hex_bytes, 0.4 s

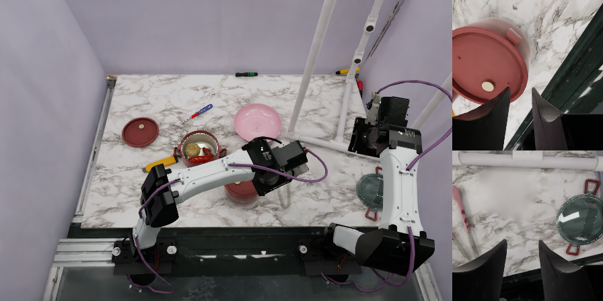R 415 749 433, 13 83 54, 97 -1 -23, 39. L 117 808 330, 23 95 21, 40 11 -91, 25. Camera 972, 1 87 49, 100 -1 0

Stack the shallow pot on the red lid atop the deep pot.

8008008008008008008ED8068017FE805801801B2A
